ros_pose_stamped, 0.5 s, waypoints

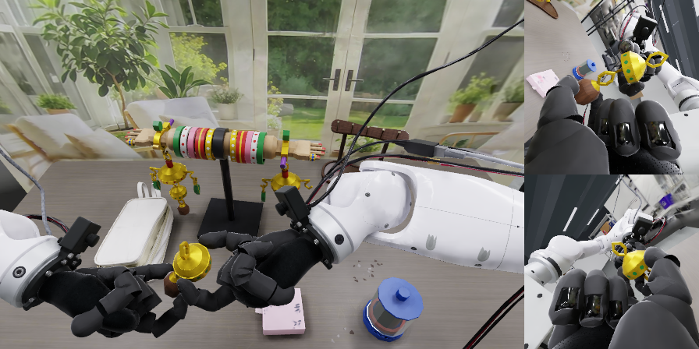R 269 67 375, 27 96 7, 95 -28 13, 43, tips -26 -124 209, -13 -173 204, -10 -117 108, 4 -115 106, 15 -113 97. L 274 110 304, 60 -70 -39, -77 -64 -5, 32, tips -19 137 199, -6 165 188, -8 129 111, 4 125 96, 20 119 86. Camera 87 -21 690, 73 2 -68, 2 -100 -1
right_pose: {position: {x: 0.2686, y: 0.0670, z: 0.3747}, orientation: {x: -0.517, y: -0.444, z: -0.611, w: 0.403}}
right_gripper: {position: 0.0430}
right_thumb: {thumb_x: -0.0261, thumb_y: -0.1237, thumb_z: 0.2085}
right_index: {index_x: -0.0135, index_y: -0.1728, index_z: 0.2036}
right_middle: {middle_x: -0.0096, middle_y: -0.1174, middle_z: 0.1081}
right_ring: {ring_x: 0.0043, ring_y: -0.1154, ring_z: 0.1065}
right_little: {little_x: 0.0152, little_y: -0.1127, little_z: 0.0965}
left_pose: {position: {x: 0.2741, y: 0.1098, z: 0.3035}, orientation: {x: 0.748, y: -0.368, z: 0.509, w: 0.215}}
left_gripper: {position: 0.0317}
left_thumb: {thumb_x: -0.0188, thumb_y: 0.1370, thumb_z: 0.1987}
left_index: {index_x: -0.0057, index_y: 0.1651, index_z: 0.1875}
left_middle: {middle_x: -0.0082, middle_y: 0.1287, middle_z: 0.1109}
left_ring: {ring_x: 0.0043, ring_y: 0.1252, ring_z: 0.0964}
left_little: {little_x: 0.0203, little_y: 0.1186, little_z: 0.0863}

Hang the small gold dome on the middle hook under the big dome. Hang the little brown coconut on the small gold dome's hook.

right_gripper: {position: 0.0345}
right_index: {index_x: -0.0136, index_y: -0.1730, index_z: 0.2036}
right_middle: {middle_x: -0.0097, middle_y: -0.1175, middle_z: 0.1080}
right_little: {little_x: 0.0151, little_y: -0.1128, little_z: 0.0964}
left_pose: {position: {x: 0.2717, y: 0.0854, z: 0.3084}, orientation: {x: 0.744, y: -0.375, z: 0.509, w: 0.214}}
left_gripper: {position: 0.0229}
left_thumb: {thumb_x: -0.0195, thumb_y: 0.1367, thumb_z: 0.1988}
left_index: {index_x: -0.0061, index_y: 0.1659, index_z: 0.1879}
left_middle: {middle_x: -0.0081, middle_y: 0.1287, middle_z: 0.1110}
left_ring: {ring_x: 0.0043, ring_y: 0.1251, ring_z: 0.0965}
left_little: {little_x: 0.0202, little_y: 0.1187, little_z: 0.0862}
